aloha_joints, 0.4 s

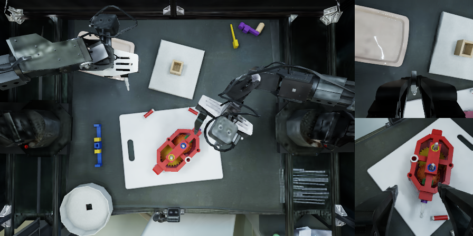R joints -22 -3 31 55 65 -106, -25 -98 168, -64 39 -66, 53 85 -2, 59. L joints 26 -2 21 8 60 -66, 177 151 135, 16 -10 -98, -6 -99 9, 8. Camera 15 -8 701, 3 -1 -100, 0 -100 1
[0.456, -0.032, 0.373, 0.139, 1.044, -1.148, 0.13, -0.393, -0.054, 0.536, 0.968, 1.127, -1.845, 0.96]

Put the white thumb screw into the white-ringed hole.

[0.259, -0.039, 0.355, 0.278, 1.057, -1.355, 0.00, -0.393, -0.054, 0.536, 0.968, 1.127, -1.845, 0.96]
